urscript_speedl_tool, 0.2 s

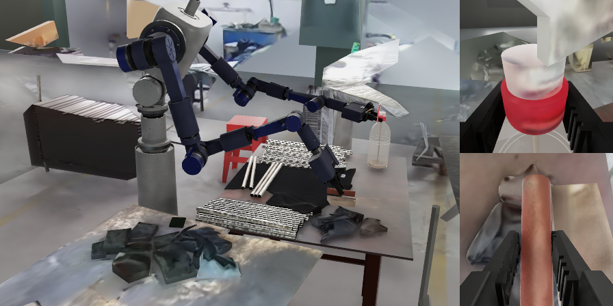R 371 717 1607, 54 82 -19, -33 0 -94, 19. L 638 624 2131, 80 13 -58, -59 1 -81, 31. Base. Camera 850, 0 34 94, 100 0 0

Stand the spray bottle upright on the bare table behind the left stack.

speedl(in_tool([0.009, -0.276, 0.045, 0.37, 0.00, -0.54]), a=5) # right
rq_move(255) # right
speedl(in_tool([-0.040, 0.000, 0.005, -0.01, 0.01, 0.01]), a=5) # left
rq_move(255) # left
set_base([0.000, 0.000, 0.00])
